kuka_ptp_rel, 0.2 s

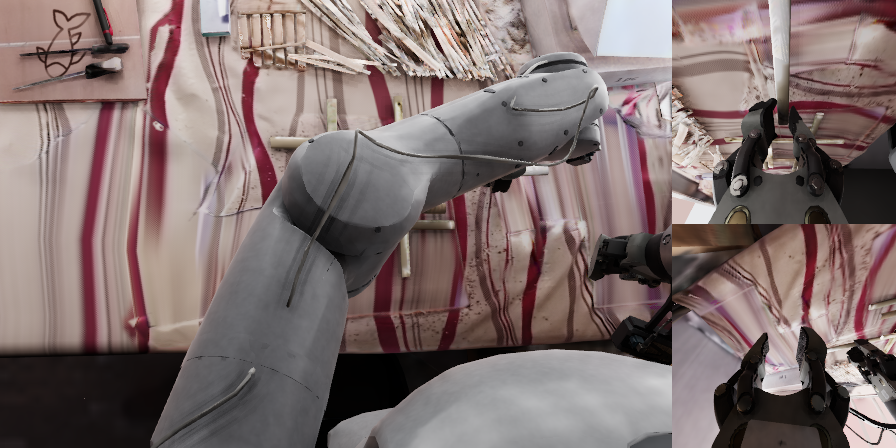R joints 50 -67 -92 -133 -86 -15 6, 230 -282 117, 0 -1 -100, 35 94 -1, 40. L joints 16 -109 8 -40 24 -22 -65, 378 -138 50, 0 -7 -100, -100 -6 1, 15. Camera 152 204 852, 18 -15 -97, -2 -99 15

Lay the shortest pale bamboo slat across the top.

R: GRIP(40.2)
L: PTP_REL {A1 -0.51, A2 0.67, A3 -0.38, A4 -1.38, A5 -0.37, A6 0.45, A7 -0.72}
L: GRIP(0.0)
